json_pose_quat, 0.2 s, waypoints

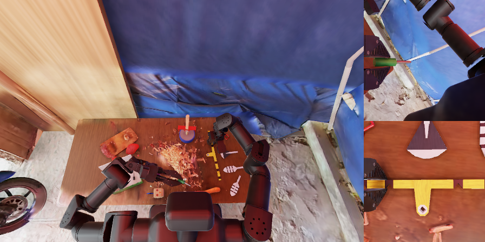R 511 -191 14, 5 1 -100, -13 99 0, 15. L 215 29 309, -22 -93 -29, -87 32 -38, 15. Camera 64 8 1268, 45 1 -90, -1 -100 -1
{"right": {"position": [0.511, -0.191, 0.014], "rotation": [0.025, -0.066, 0.998, 0.002], "gripper": 0.015}, "left": {"position": [0.215, 0.029, 0.309], "rotation": [0.384, 0.360, -0.717, 0.457], "gripper": 0.015}}

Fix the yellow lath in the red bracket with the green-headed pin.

{"right": {"position": [0.512, -0.191, 0.014], "rotation": [0.026, -0.066, 0.998, 0.001], "gripper": 0.000}, "left": {"rotation": [0.385, 0.359, -0.717, 0.457], "gripper": 0.000}}
